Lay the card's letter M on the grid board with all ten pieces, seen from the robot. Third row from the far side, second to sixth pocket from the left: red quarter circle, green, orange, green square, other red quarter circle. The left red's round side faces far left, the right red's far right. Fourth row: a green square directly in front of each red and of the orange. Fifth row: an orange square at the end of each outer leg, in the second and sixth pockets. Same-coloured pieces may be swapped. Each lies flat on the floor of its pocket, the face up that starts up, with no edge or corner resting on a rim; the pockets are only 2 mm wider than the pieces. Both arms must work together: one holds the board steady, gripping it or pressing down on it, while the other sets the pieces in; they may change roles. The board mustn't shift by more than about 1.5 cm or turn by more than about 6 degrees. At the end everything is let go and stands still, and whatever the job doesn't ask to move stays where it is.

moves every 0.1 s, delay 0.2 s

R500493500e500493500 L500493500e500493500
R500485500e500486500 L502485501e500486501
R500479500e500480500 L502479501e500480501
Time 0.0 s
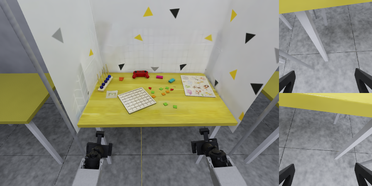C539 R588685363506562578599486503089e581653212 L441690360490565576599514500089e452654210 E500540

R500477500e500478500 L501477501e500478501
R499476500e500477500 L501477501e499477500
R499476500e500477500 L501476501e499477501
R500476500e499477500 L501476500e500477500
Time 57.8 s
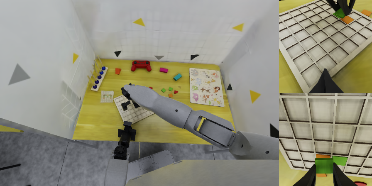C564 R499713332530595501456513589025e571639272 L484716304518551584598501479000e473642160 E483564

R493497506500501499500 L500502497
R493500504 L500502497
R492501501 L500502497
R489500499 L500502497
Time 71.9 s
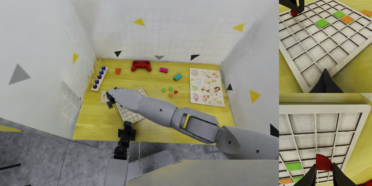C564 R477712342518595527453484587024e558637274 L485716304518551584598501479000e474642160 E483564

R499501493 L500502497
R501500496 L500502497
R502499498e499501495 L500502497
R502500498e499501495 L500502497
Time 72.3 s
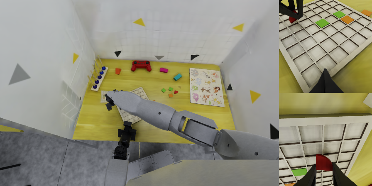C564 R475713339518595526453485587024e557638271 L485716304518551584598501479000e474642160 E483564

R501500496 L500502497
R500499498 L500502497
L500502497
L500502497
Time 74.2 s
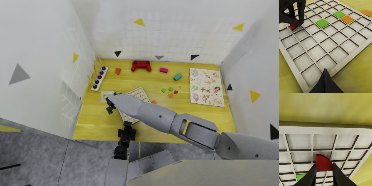C564 R475716335516595526445486582024e558639269 L485716304518551584598501479000e474642160 E483564

L500502497
L500502497
L499502497
L500502497
L500502497
L500502497
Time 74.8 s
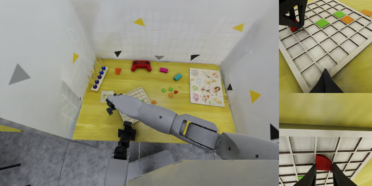C564 R475716335515595527445486582024e558639269 L485716304518551584598501479000e474642160 E483564

L500502497
L500502497
L500502497
L499502497
L500502497
L500502497
R500499499 L500502497
R500499498 L500502497
R500499498 L500502497
R500499498 L500502497
L500502497
R500500498500500500507 L500502497
R500500499500500500507e498500495 L500502497
R500499499500500500505 L500502497
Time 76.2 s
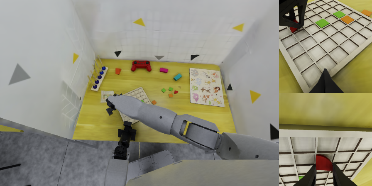C564 R475716335515595527445486582026e559640268 L485716304518551584598501479000e474642160 E483564

L500502497
R499498500 L500502497
R499497501 L500502497
R504492502 L500502497
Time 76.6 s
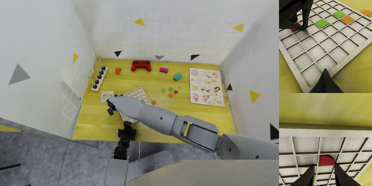C564 R476717334516595527445486582030e560640268 L485716304518551584598501479000e474642160 E483564

R509487503 L499502497
R522485509498499501528 L500502497
R537490514497498500528 L500502497
R535496512497499500515 L500502497
R535498511497500500500 L500502497
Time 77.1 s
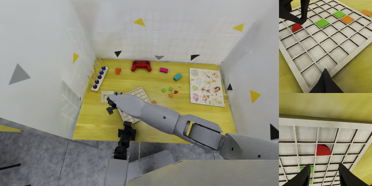C564 R479711336512596525443486581056e565640269 L485716304518551584598501479000e474642160 E483564

R534497509496499501500 L500502497
R531495508496498501500 L500502497
R535496512497498501500 L500502497
R540498514496498501500 L500502497
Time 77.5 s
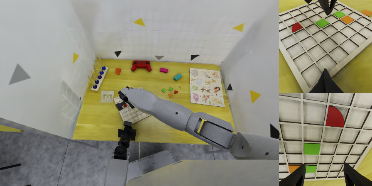C564 R491709340510597521441489580057e575640270 L485716304518551584598501479000e474642160 E483564

R539500512496499500500 L500502497
R538500512497499500500 L500502497
R537499512497498502500 L500502497
R534499511496498502500 L500502497
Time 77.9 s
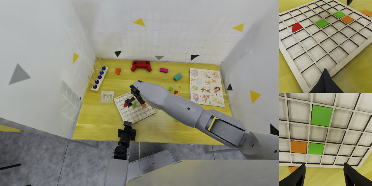C564 R505709345509598515440493579057e585639272 L485716304518551584598501479000e474642160 E483564

R538500512496499501500 L500502497
R538500514497499501500 L500502497
R536501513497499501500 L500502497
R536503512497498500500 L500502497
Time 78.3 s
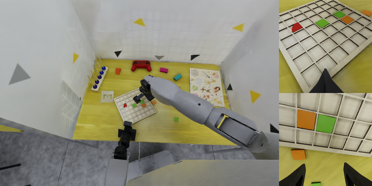C564 R517709349505599510437495578057e593637273 L485716304518551584598501479000e474642160 E483564

R537503513496498501500 L500502497
R534503513496498501500e520490507 L500502497
R533504514497499501500e517490507 L500502497
R528504514498499501500 L500502497
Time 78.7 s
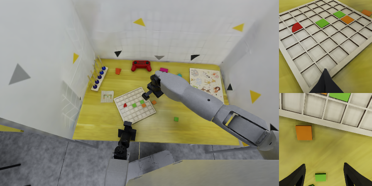C564 R529710354502600504435498576057e600635274 L485716304518551584598501479000e474642160 E483564

R521504512498499501500 L500502497
R517502511 L500502497
R510500507499500500500 L500502497
R506501507 L499502497
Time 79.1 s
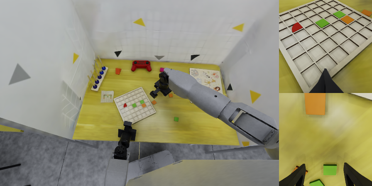C564 R538714357501600501433500575057e604633276 L485716304518551584598501479000e474642160 E483564

R505502508 L500502497
R504502509 L500502497
R503502508500500501500 L500502497
R502501505 L500502497
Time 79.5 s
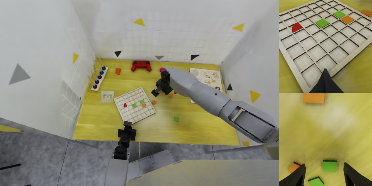C564 R540715359502600500433501575057e604632277 L485716304518551584598501479000e474642160 E483564

R501501505 L500502497
R501502506 L500502497
R501501506 L500502497
R500499504 L500502497
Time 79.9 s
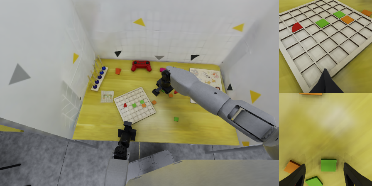C564 R541716361501600500433501574057e603632278 L485716304518551584598501479000e474642160 E483564

R500498502 L500502497
L500502497
L500502497
L500502497
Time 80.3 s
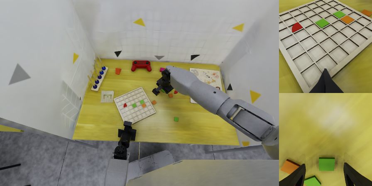C564 R541716362501600500433501575057e603632279 L485716304518551584598501479000e474642160 E483564

L500502497
L500502497
L500502497
L500502497
L500502497
L500502497
L500502497
L500502497
R500499502500500500485 L500502497
R501500503500501500485 L500502497
R502502504500501500492 L500502497
R502503504 L500502497
R503504503 L500502497
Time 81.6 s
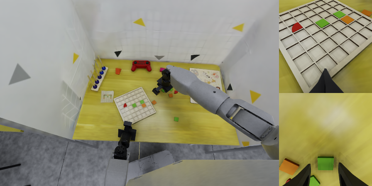C564 R541717363501600500434500575041e602632279 L485716304518551584598501479000e474642160 E483564

R503504502 L500502497
R502504501 L500502497
R502504500 L500502497
R501503500 L500502497
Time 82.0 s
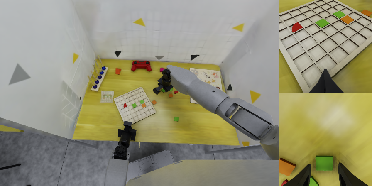C564 R542719364500600500434500575041e601632280 L485716304518551584598501479000e474642160 E483564

R501501499 L500502497
R500500499500500500481 L500502497
R500500499500500499481 L500502497
R501500499499500499491 L500502497
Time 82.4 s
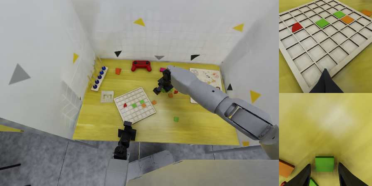C564 R543720365500600500434500575032e601632280 L485716304518551584598501479000e474642160 E483564

L500502497
L500502497
L500502497
R497492497 L500502497
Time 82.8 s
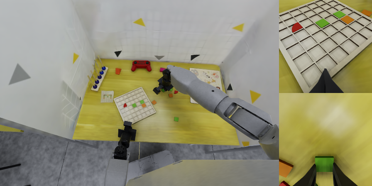C564 R543720365500600500435500576024e601632280 L485716304518551584598501479000e474642160 E483564

R493484496 L500502497
R482480493502502499500 L500502497
R473481489504504498500 L500502497
R479487491504502498500 L500502497
R474493486503501499500 L500502497
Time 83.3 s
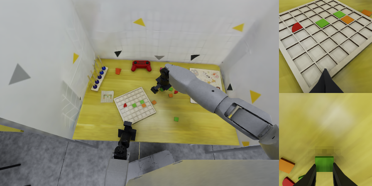C564 R537713365502600503437499578024e600632279 L485716304518551584598501479000e474642160 E483564

R471495484502503498500 L499502497
R469494484502503498500 L500502497
R463493484503502499500 L500502497
R463493485504503498500 L500502497
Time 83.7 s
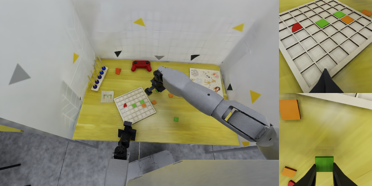C564 R527711359505600507440498580024e597634278 L485716304518551584598501479000e474642160 E483564

R466494486503503498500 L500502497
R465496485503503499500 L500502497
R465496485504503499500 L500502497
R466497485503503499500 L500502497
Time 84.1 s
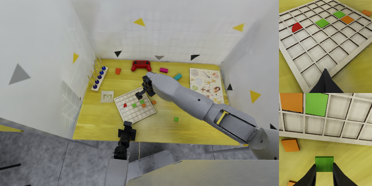C564 R514710352509599511443496582024e589636275 L485716304518551584598501479000e474642160 E483564

R464497484503503499500 L500502497
R464498484504503498500 L500502497
R466498485503503498500 L500502497
R466499484503503499500e477499501 L500502497
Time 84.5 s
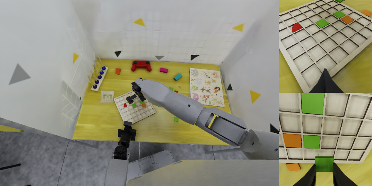C564 R502710346512598517447492584024e581638274 L485716304518551584598501479000e474642160 E483564

R466500485504503499500e476499500 L500502497
R469499488504503498500 L500502497
R472501487503503498500 L500502497
R476501488503502499500 L500502497
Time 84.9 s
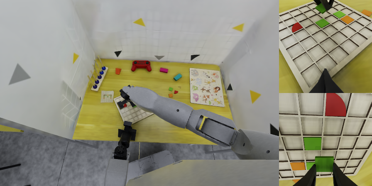C564 R490711340516597521450489586024e572639272 L485716304518551584598501479000e474642160 E483564

R481502489502502499500 L500502497
R486502491502502499500 L500502497
R491501495e488502488 L500502497
R494501494e490503486 L500502497
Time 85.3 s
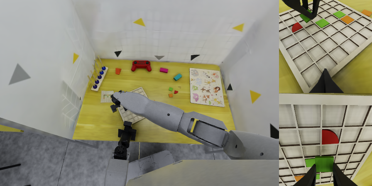C564 R482712335518595524452487587024e565640270 L485716304518551584598501479000e474642160 E483564

R495502492 L500502497
R498505488500500500500 L500502497
R500505490 L500502497
R499503492 L500502497
